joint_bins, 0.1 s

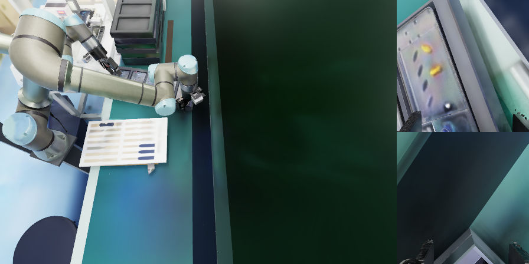R joints 25 -53 83 -121 -90 -118, 414 -823 10, 0 0 -100, -80 60 0, 74. L joints 36 -47 84 -148 -115 -41, 473 -370 22, -16 -50 -85, 25 81 -53, 88. Camera -120 -1033 915, 40 12 -91, 31 -95 1

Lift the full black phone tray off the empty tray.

128 128 128 128 128 128 191 128 128 127 129 128 128 255
